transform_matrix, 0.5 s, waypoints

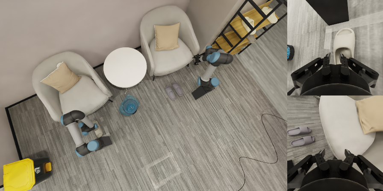R 429 -844 -82, 46 30 -84, 86 -37 34, 72. L 271 882 -486, -31 -39 -87, -4 92 -40, 32. Camera -149 265 1869, 22 -11 -97, -46 -89 0
right matrix: 0.208 0.865 0.457 0.429 0.882 -0.368 0.295 -0.844 0.424 0.342 -0.839 -0.082; gripper: 0.072
left matrix: -0.949 -0.037 -0.312 0.271 0.092 0.916 -0.390 0.882 0.301 -0.399 -0.866 -0.486; gripper: 0.032

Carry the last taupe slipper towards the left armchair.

right matrix: 0.752 0.400 0.525 0.320 0.428 -0.901 0.074 -1.084 0.502 0.169 -0.848 -0.078
